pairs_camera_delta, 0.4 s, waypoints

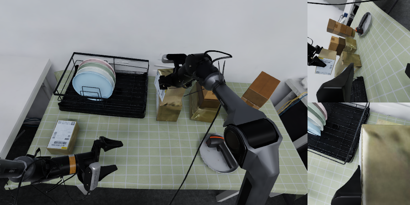R 70 -71 751, -31 21 93, 94 -11 34, 81. L -129 185 627, 83 -1 56, -26 89 39, 99. Camera 765, 11 -61 -79

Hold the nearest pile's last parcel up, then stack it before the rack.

R: position x=-26 y=+64 z=-50 rotation rx=+1.0 ry=-19.3 rz=-9.6 grip=-40 | L: position x=+57 y=+8 z=+22 rotation rx=+5.9 ry=+3.9 rz=+11.4 grip=+1
